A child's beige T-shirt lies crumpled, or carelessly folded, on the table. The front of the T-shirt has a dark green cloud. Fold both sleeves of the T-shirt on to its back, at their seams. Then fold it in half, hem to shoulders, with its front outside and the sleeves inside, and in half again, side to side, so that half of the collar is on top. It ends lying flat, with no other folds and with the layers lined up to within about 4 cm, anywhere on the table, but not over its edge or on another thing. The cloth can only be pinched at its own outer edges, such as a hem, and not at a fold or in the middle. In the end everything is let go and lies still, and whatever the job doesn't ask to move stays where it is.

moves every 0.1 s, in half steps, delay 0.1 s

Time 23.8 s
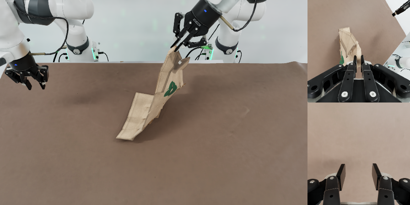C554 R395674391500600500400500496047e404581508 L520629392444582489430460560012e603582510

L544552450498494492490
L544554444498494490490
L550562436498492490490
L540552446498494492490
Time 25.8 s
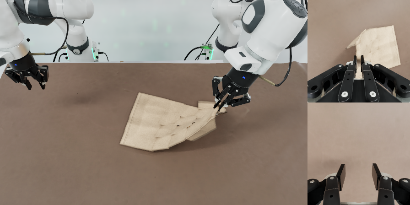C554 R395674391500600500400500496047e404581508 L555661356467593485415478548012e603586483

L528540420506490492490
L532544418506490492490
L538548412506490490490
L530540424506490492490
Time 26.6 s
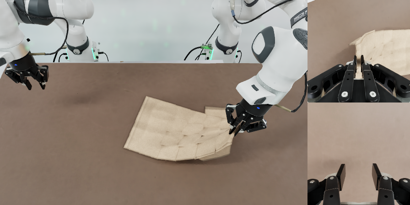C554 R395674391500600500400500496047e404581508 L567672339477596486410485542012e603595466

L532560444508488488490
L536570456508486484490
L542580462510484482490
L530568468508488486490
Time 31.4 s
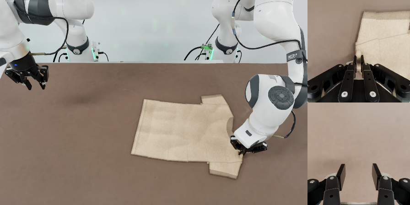C554 R395674391500600500400500496047e404581508 L589716343500600500403500525012e602604453

L500502504
L500502504
L500502504
hold
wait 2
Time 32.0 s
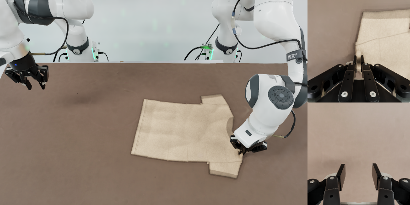C554 R395674391500600500400500496047e404581508 L589716343501600500403500525012e602604453

hold
hold
hold
L500500498498500500535
L500500498498500500535
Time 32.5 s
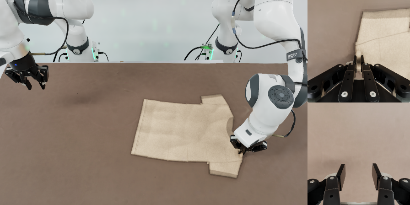C554 R395674391500600500400500496047e404581508 L589716344501600500403500525012e602604453

L500500498498500500535
L500500498498500500526
L500502498500500500514
hold
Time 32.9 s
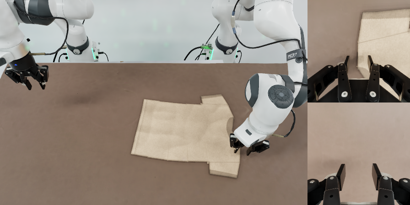C554 R395674391500600500400500496047e404581508 L589716343500600500403501525046e602604453

hold
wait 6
L498478502
L498456508
L494422526500506500500
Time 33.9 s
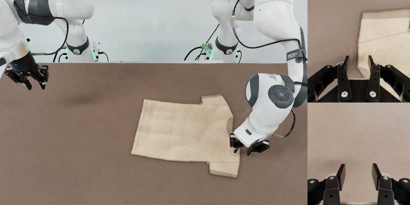C554 R395674391500600500400500496047e404581508 L589716343500600500403501525047e602603454

L490394544500510500500
L486412572498524498500
L484444596498538498500
L486478594500536498500
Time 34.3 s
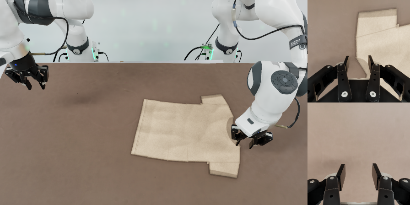C554 R395674391500600500400500496047e404581508 L587704347501600498405502530047e602598460

L486500598498540498500
L486508598496544498500
L488508582496540498500
L488504588494542498500
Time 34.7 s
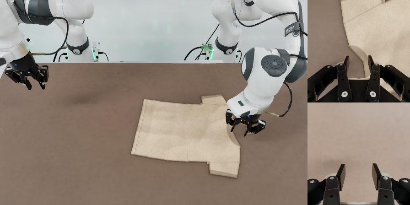C554 R395674391500600500400500496047e404581508 L585703360502600498412503547047e603592470

L488500592494544498500
L490498578494538498500
L488498586494540498500
L488498590494544498500
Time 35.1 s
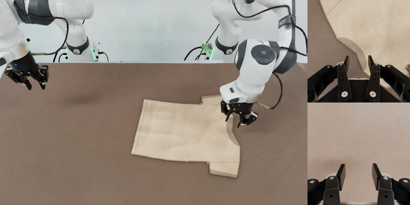C554 R395674391500600500400500496047e404581508 L583705371503600496422505562047e603588479

L490498576494538498500
L488498584494540498500
L486498588494544498500
L488498576494538498500
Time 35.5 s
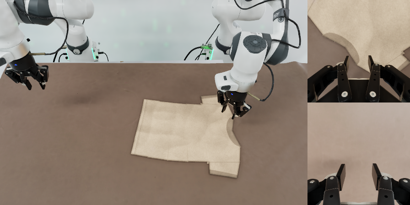C554 R395674391500600500400500496047e404581508 L581706382503600494435507576047e603585488

L488498582494540498500
L486498588492544498500
L490496574494538498500
L488496582494540498500
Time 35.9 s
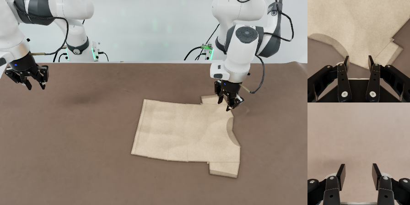C554 R395674391500600500400500496047e404581508 L579707393504600492451509587047e604583498

L486496588494542498500
L488496574494538500500
L486496580492538500500
L486496580492540500500
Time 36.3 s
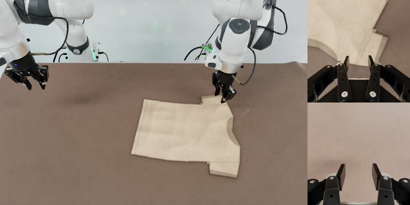C554 R395674391500600500400500496047e404581508 L577708404504599490468511594047e605582508

L488496564494532502500
L490506554494526502500
L492516542496522504500
L492516528496516504500
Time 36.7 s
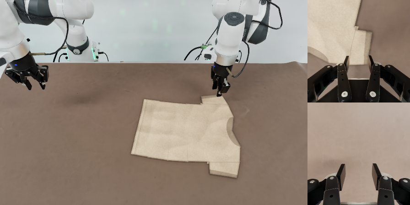C554 R395674391500600500400500496047e404581508 L576709413504599487482513598047e608582516

L494522518498512504500
L494522510498508504500
L494522504498506504500
L494520502498506504500
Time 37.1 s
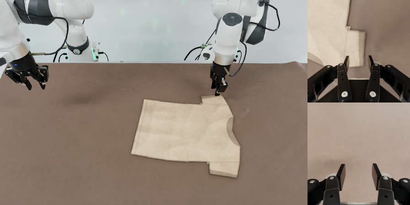C554 R395674391500600500400500496047e404581508 L576713417503599486487514598047e608582517

L494520498
L492522496
L492524494
L492528494
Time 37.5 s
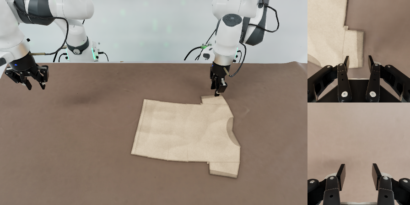C554 R395674391500600500400500496047e404581508 L576715417502599485487515598047e608582516

L492526494
L494520494
L494514492
L494508492
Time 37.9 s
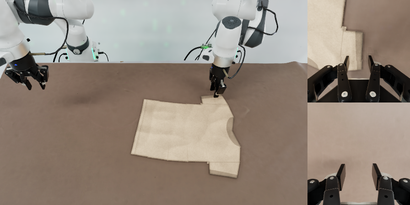C554 R395674391500600500400500496047e404581508 L576717418502599485487515598047e607582514

L494506492
L494506492
L496506492
L496506494
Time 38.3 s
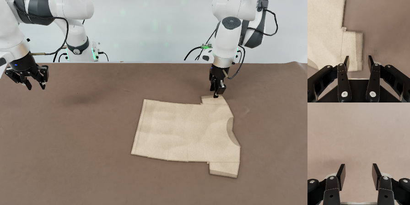C554 R395674391500600500400500496047e404581508 L575718417501599485488515598047e607582513

L498502494
L498500494
L498498494
L498496496
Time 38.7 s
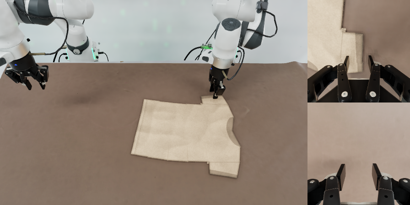C554 R395674391500600500400500496047e404581508 L575719417501599485489515598047e607582512

hold
hold
hold
hold
hold
